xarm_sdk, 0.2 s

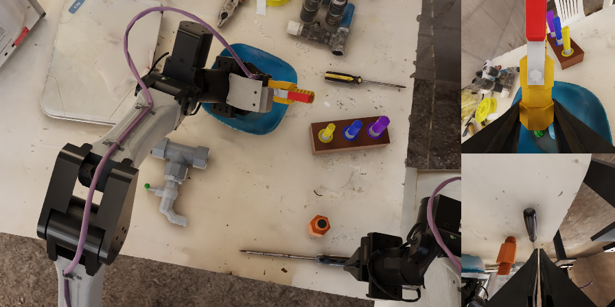R 201 -189 66, -7 46 -88, -100 -8 4, 2. L 491 13 92, 30 -78 -55, -90 -4 -43, 40. Camera 142 12 990, 23 4 -97, 17 -99 0
right.set_servo_cartesian([201.3, -189.3, 65.7, 177.4, 27.8, -86.9])
right.set_gripper_position(19)
left.set_servo_cartesian([490.6, 12.8, 91.9, -141.6, -45.7, -116.9])
left.set_gripper_position(381)

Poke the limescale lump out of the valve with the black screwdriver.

right.set_servo_cartesian([214.2, -203.1, 63.8, 180.1, 23.8, -86.2])
right.set_gripper_position(11)
left.set_servo_cartesian([492.4, 13.1, 93.7, -140.8, -45.2, -117.7])
left.set_gripper_position(0)
